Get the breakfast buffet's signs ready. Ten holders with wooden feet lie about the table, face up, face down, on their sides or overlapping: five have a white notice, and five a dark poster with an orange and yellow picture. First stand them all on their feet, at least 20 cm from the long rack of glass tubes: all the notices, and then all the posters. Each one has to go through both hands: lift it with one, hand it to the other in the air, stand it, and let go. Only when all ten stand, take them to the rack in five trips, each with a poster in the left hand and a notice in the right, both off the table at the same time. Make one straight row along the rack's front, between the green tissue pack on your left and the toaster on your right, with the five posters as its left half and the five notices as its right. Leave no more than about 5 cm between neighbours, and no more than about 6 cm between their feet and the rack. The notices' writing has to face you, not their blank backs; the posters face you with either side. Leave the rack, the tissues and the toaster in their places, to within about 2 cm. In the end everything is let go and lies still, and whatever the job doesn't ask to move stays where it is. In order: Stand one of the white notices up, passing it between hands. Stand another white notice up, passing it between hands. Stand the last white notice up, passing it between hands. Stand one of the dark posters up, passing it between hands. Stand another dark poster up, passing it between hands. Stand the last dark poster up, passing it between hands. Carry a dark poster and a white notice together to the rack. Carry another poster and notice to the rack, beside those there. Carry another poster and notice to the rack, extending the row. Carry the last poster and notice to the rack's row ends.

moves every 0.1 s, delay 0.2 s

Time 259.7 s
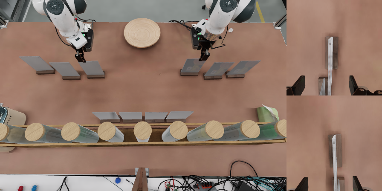C568 R409703394499600500501500400075e358592492 L586703397500600501499499600076e631594500

R501501497 L498502497
R501501498 L498502498
R501501498 L499502498
R501501498 L499502499
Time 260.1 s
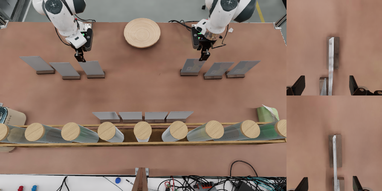C568 R409703394500600499501499400075e358592493 L586703397499600500499500600076e631594501

R501501498 L499502499
R501501498 L499502499
R501501498 L499502499
R501501498 L499501498
R501501498 L499500498
R501501498 L499499498
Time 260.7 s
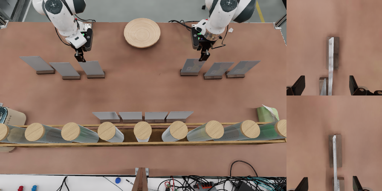C568 R409703394500600499502499400075e358592493 L586704397499600500499500600076e631594500

R501501498 L499498499
L499497499
L500498499
hold
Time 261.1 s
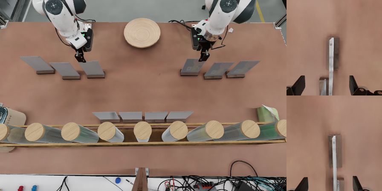C568 R410703394500600500502500400075e358592492 L586704396499600500499500600076e631594499

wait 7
R500514499 L502514502
R500529498 L503529503
R500530498 L503530503
R501541497 L503539502499501499500
